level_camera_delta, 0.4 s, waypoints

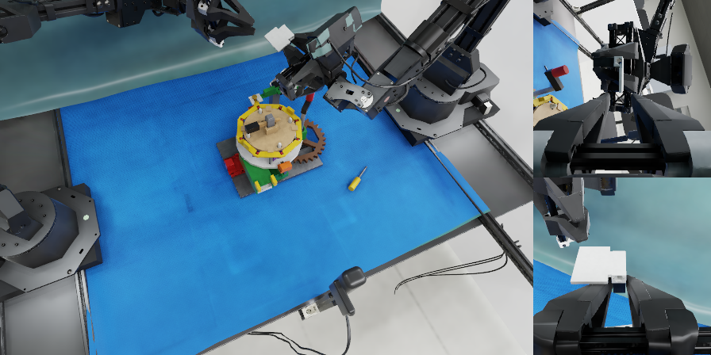R 52 390 494, -58 8 81, 77 -27 58, 11. L -25 366 509, 93 6 -36, -6 -94 -32, 20. Camera 646, 2 89 46, 100 -2 0

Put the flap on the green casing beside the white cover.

R498500500502498503489 L500500500500500500499
